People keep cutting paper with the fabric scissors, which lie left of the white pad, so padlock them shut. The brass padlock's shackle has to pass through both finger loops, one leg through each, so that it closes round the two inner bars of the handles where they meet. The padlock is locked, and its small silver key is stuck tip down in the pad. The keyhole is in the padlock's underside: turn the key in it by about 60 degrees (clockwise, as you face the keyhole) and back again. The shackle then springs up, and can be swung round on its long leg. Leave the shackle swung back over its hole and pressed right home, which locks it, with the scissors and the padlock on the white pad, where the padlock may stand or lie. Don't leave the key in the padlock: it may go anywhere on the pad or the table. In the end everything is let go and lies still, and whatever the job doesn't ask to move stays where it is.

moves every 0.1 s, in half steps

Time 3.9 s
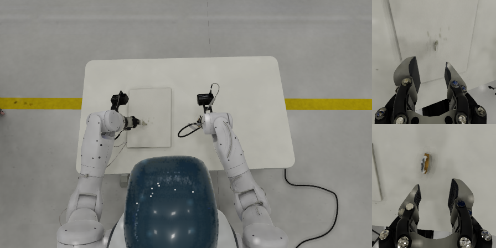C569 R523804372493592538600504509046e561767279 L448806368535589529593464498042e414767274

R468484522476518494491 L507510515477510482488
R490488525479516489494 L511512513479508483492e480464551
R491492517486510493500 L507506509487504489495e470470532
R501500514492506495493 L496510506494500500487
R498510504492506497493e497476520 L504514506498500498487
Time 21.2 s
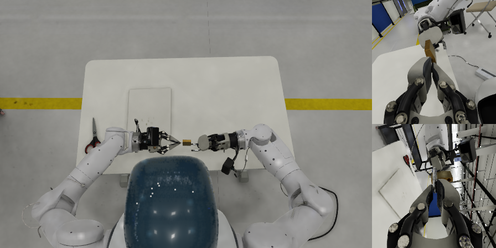C569 R513769332401496484501401514007e604745274 L499769335600502499498521402001e392757270

R500502502530502500494 L500496502462500501499
R502504502528500500494 L502496498470502500499e483476517
R502504502528500498494 L500496498478502498499e478468523
R500506502530500498494e506490502 L498498500488502501499
R502504502530502498494
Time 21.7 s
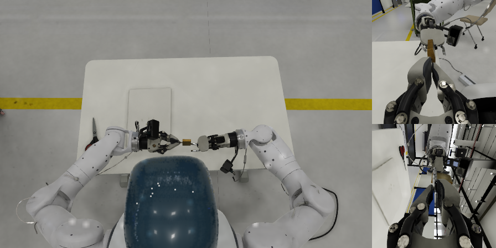C569 R512770332401501483502401486007e604744274 L498769334600502498498500400001e389753273

R502504502516500497494
R502504502 Le493486510
R502504502 Le493488510
R502504502
R502504502
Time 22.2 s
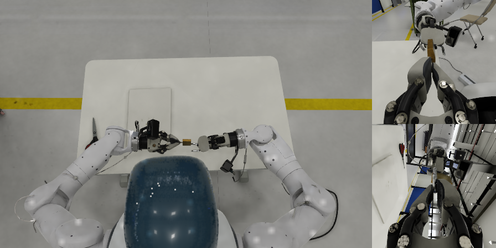C569 R513770332401502483501402482007e605744274 L498768334600502497497500400001e389752274

R502504502
R500504500
hold
hold
hold
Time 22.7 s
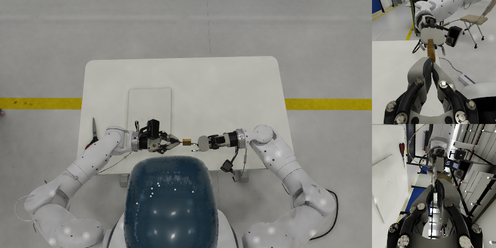C569 R513770332401502483501402482007e605744274 L498769335600502498498500400001e389752274

L502498498494500500499
L502498496488500499499
L500498496492500499499
L500498496e492488505
L502498496e494490506
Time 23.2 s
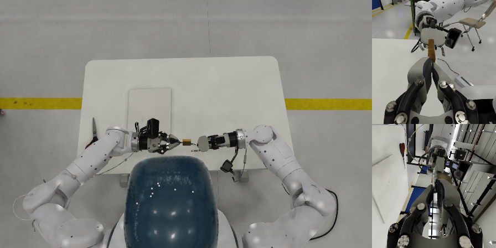C569 R513770332401502483501402482007e605744274 L498769334600502498498494400001e388751275

L502498498
L502496498
L502496498
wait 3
L500498496
L500500494
L500502496
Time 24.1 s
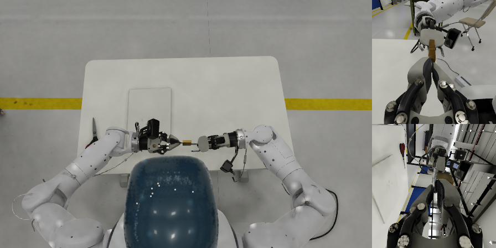C569 R513770332401502483501402482007e605744274 L498768334600502498498495400001e387750275

Le494490506
Le494490506
hold
hold
hold
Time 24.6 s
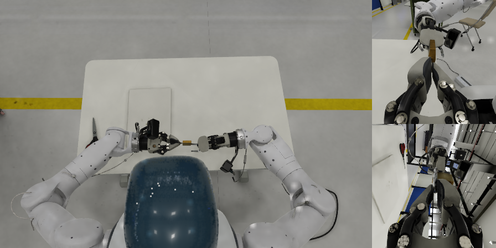C569 R513770332401502483501402482007e605744274 L498768334600501498498495400001e387749276

L496502500494500502499
L492504499490500501499
L482502501494500502499
L470504502e480474505
R504500504 L458504503e474468502
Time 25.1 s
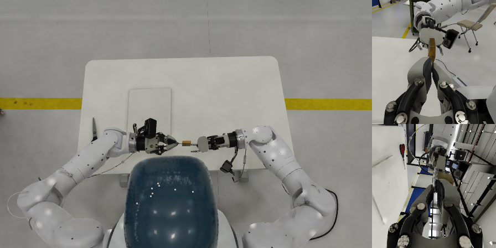C569 R512771331402502483501402482007e605744274 L495768333600501497497490401001e384746275

R504500504 L450504505
L441518508493494510499
R496494498 L435536510485488517499
R496494498 L435546506479484521499
R498496500 L440550504474482524499e461448479
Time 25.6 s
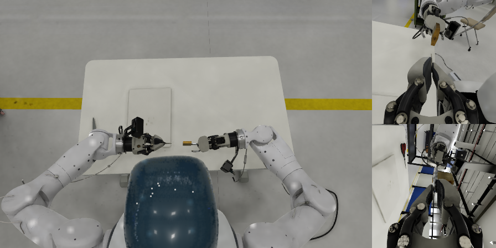C569 R513771332401503483500402482007e605744274 L482772334600509504506478403001e377738271

L440552502474482526499e463448481
L438548504476482526499
L437548506474482524499
L440548504474482524499
L440548504474480524499
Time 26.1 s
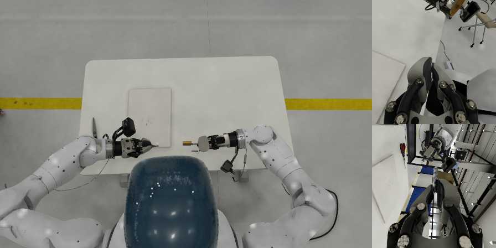C569 R513771332401503483501402482007e605744274 L469782334594530514526459413001e370729267

L440546504474482524499
L440550504474482526499
L442550504474482524499
L448558500474482524499
L454568503474482524499
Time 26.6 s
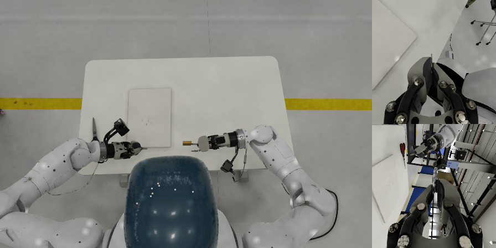C569 R513771332401503483501402482007e605744274 L457794334584551518547447429001e368724264

L460570501474482522499
L460572501474482522499
L462570499474484522499
L466562500477486520499
L474548502483490515499
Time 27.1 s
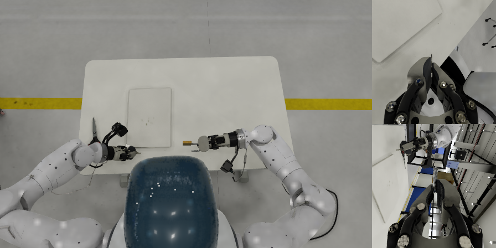C569 R513771332401503483501402482007e605744274 L450809334572568516565444448001e369726266

L478540502487492511499
L480536501489492511499
L480534499491492509499
L482528499493494508499
L482526499493496508499
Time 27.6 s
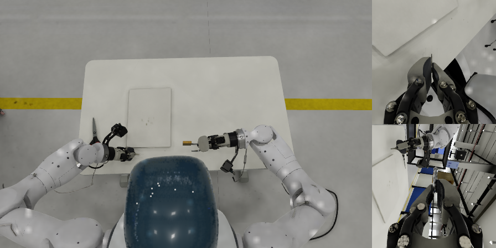C569 R513771332401503483501402482007e605744274 L448815334567573514570444455001e370728268

L486524499493498508499
L488524499496498506499
L488524501e504514496
L486524499e502514494
L488518497498498504524
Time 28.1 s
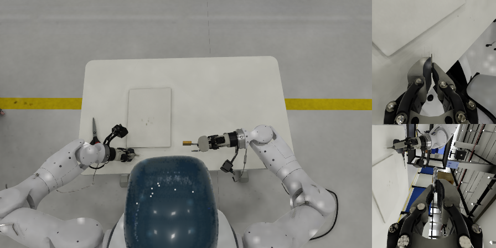C569 R513771332401503483501402482007e605744274 L447819334566574513571444457003e371730268

L488512497500498504524
L488508501500498504518
L488508499
L488508501
L488508501
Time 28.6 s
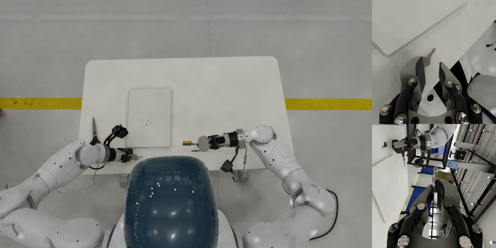C569 R513771332401503483501402482007e605744274 L447819334566574514572445457024e371731268

L490506501
L494504500
L496502500
L496502500
hold
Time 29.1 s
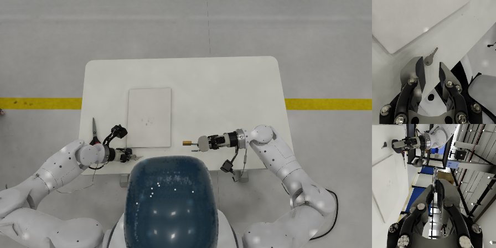C569 R513771332401503483501402482007e605744274 L446820334565575514572445458024e371730267

hold
hold
hold
L484466499502492506511
L466430500501484514511
L451432515503480520513
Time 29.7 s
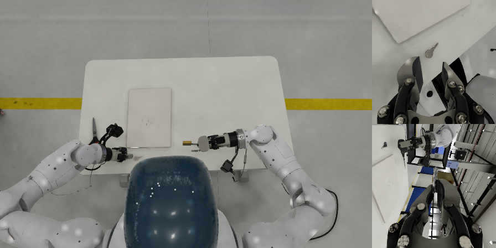C569 R513771332401503483501402482007e605744274 L443814333560579517578449462033e368726265

L442454528502478522507
L465476520501486512500
L466486526501486510500
L452494533501480516500
L458492531503484514500
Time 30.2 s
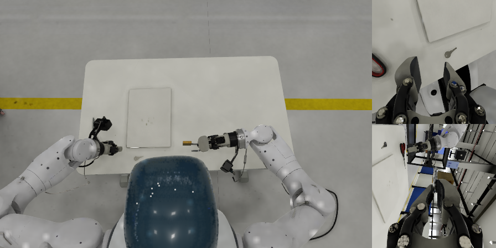C569 R513771332401503483501402482007e605744274 L429809341541587527590464477040e366721262

L456494533503484516507
L445494538501480518507
L460492533501486514505
L460494533501486514505
L449496537501480518500
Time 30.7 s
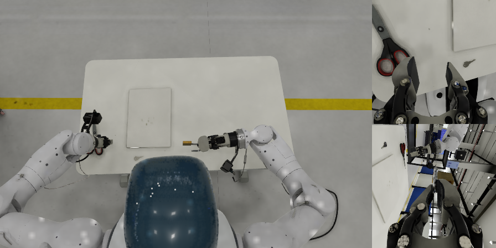C569 R513771332401503483501402482007e605744274 L416808348523592532597479492049e367720264

L460494531503484514500
L468500528503486512500
L464506526501484514500
L466508522501486512500
L483504513500492506500
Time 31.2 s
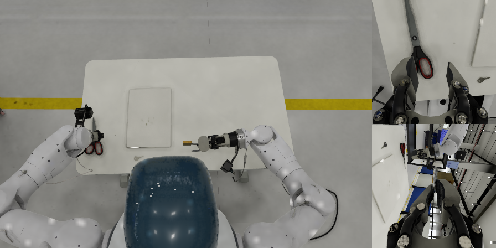C569 R513771332401503483501402482007e605744274 L406809354507593535599491505050e368722267

L485508511500494506500e506516504
L485510511501494508500e506518504
L490512505500492506500
L492510505500494504500
L491506507500494504500
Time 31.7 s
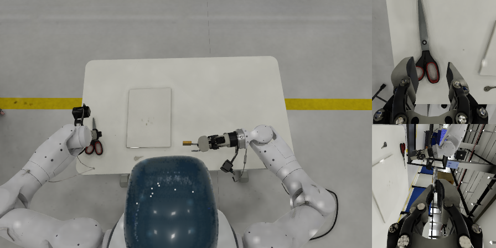C569 R513771332401503483501402482007e605744274 L402811356499594535599497511050e369724268

L489506507500494506500
L492508505502496504500
L494508506502496504500
L496506502
L504502500
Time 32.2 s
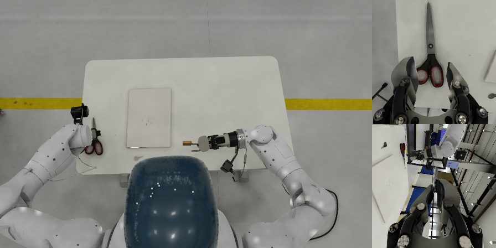C569 R513771332401503483501402482007e605744274 L400812357495593536599500514050e370726270

L504500500
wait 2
L499522510486504497494
L497538516476506496494
L497528520484504499500
L501522518488504497491
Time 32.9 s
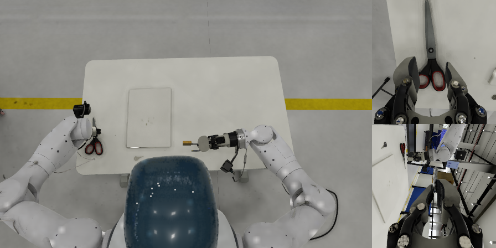C569 R513771332401503483501402482007e605744274 L399817359497597525599500511045e373728275

L499524514486504497492
L499522512488502499495
L501518510490502499500
L502512506
L502510506498500500495
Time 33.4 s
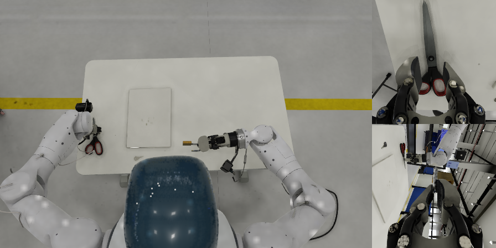C569 R513771332401503483501402482007e605744274 L398822361499599516600500509036e378731281

L502512502500500500495
L502514500
L500514500
L500514498
L500510498500500500467
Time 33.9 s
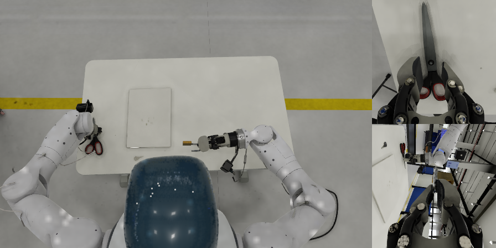C569 R513771332401503483501402482007e605744274 L398825362499599516600500509026e379732282

L500506498500500500467
L502504500500500500479
L502502500500500498484
L502502500500500498484
L502502500500500500484
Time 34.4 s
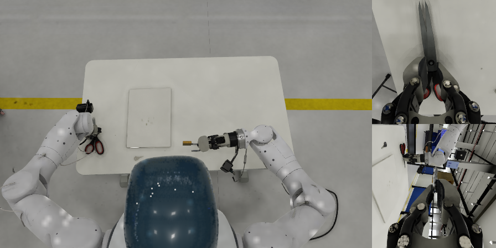C569 R513771332401503483501402482007e605744274 L398825362499599516600500509015e379732281

L500502498
L502502498
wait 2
L506470498500502494490
L512438499501502490490
L522416502503500480490
L534412500506500472490
L547426489508500468490
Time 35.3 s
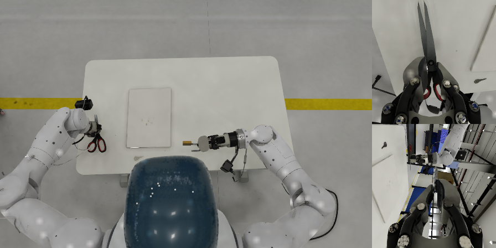C569 R513771332401503483501402482007e605744274 L406810360516597518598483508015e374727277

L555438484508500466490
L560450476506502464490
L560450478506502464490
L560450476506500464490
L562448478507500462490
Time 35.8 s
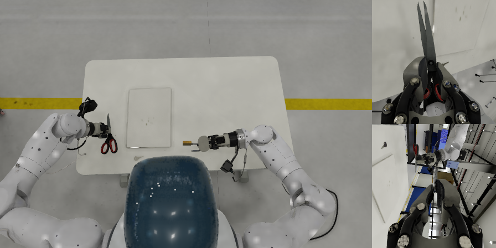C569 R513771332401503483501402482007e605744274 L424797355547585523587451505015e369724269

L560450476506502464490e488502467
L560450478506502464490e490504469
L564452474505502462490
L564454474504502464490
L564450476506502464490
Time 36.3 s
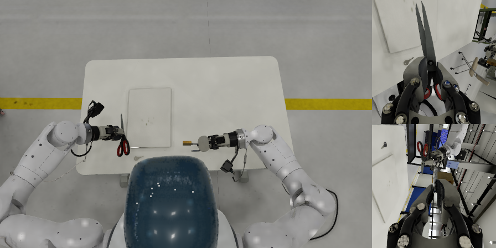C569 R513771332401503483501402482007e605744274 L441784349573563526566425500015e367724262

L564450476506502464490
L560458478502500466490
L558464478498500468490
L551480481486498475490
L547492485475496480490
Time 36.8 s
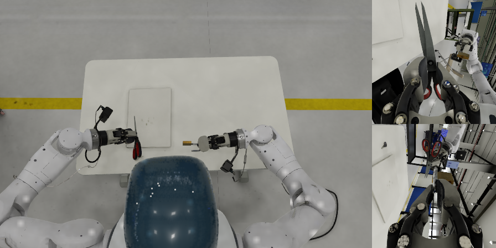C569 R513771332401503483501402482007e605744274 L454777345586544526545410503015e367726261

L543500487469496484490
L541506487467496486490
L541506489467496488490
L541506491467496488490
L541504491467496486490
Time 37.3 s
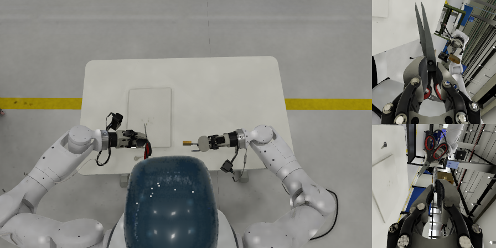C569 R513771332401503483501402482007e605744274 L465778341591539517531412535015e371733264

L541506489467496486490
L541506491465494488490e521536509
L539508491465494488490e524538508
L541504491467494486490
L539506491467494486490
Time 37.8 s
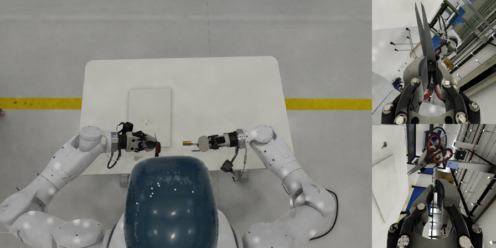C569 R513771332401503483501402482007e605744274 L475781338594533510520425563015e376741267

L539506491467494486490
L539508491465496488490
L541506491465496486490
L541506491467494486490
L541508493469494488490
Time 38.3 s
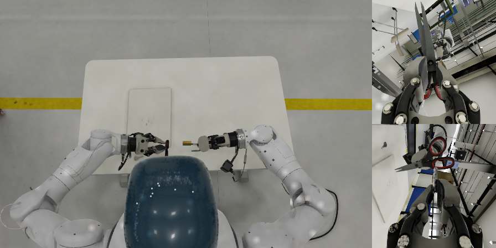C569 R513771332401503483501402482007e605744274 L485783336597525506509447584015e382748269

L538504495473496490490
L530500498479498491490
L524498502484498493490
L520500503488498495490
L518496501490498495490
